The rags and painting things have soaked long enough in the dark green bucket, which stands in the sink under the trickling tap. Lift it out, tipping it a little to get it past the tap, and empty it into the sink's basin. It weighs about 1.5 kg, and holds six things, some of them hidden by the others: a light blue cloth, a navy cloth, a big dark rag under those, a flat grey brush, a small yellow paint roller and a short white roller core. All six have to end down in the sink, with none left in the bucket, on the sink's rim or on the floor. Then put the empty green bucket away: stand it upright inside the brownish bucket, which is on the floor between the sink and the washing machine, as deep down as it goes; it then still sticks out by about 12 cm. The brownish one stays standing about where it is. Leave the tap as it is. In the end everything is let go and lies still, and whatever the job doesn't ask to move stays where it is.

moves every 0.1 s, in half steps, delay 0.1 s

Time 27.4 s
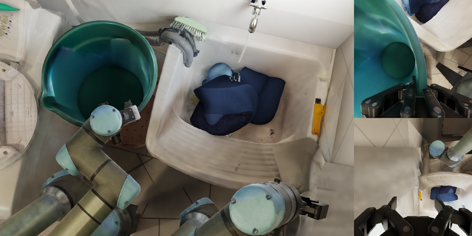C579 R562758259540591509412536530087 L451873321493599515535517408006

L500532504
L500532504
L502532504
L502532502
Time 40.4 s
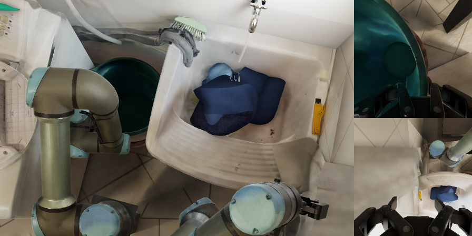C579 R562758259540591509412536530087 L422997346511599506436512424045

L498468496
L496468496
L498468496
L496468498
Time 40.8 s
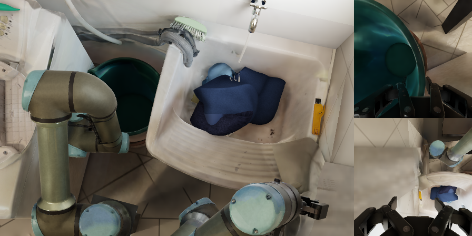C579 R562758259540591509412536530087 L422991346511599506436512424045

L496468498
L496468496
L498468496
L498468496
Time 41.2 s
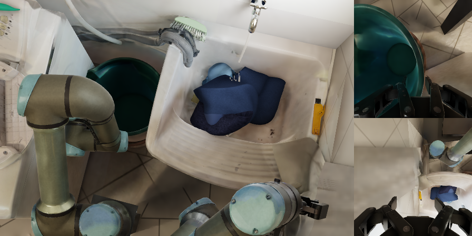C579 R562758259540591509412536530087 L421985346511599506436512424045

L496468498500500502500
L496468496
L496468496
L498470496
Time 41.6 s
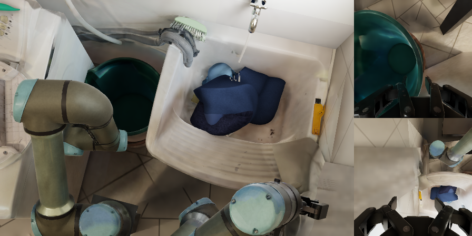C579 R562758259540591509412536530087 L421979346510599506436511424045

L496468498
L496468498
L496468496
L496470496
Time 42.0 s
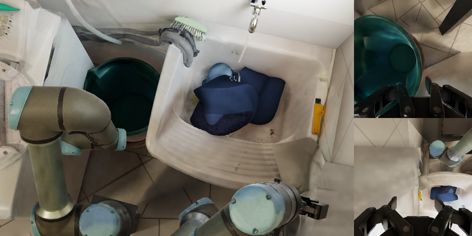C579 R562758259540591509412536530087 L420973346510599506436511424045

L496468496
L496468498
L498468496
L498470496
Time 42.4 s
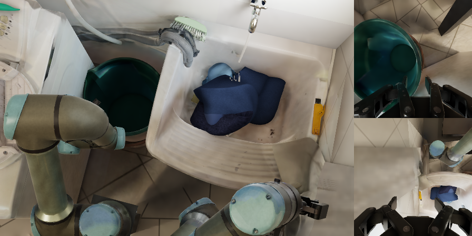C579 R562758259540591509412536530087 L420967346510599506436511424045

L498480496
L498492498
hold
hold
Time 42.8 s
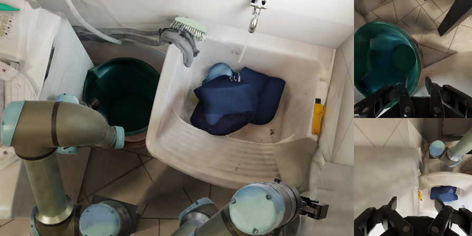C579 R562758259540591509412536530087 L419964346510599506436511424045

hold
hold
hold
hold
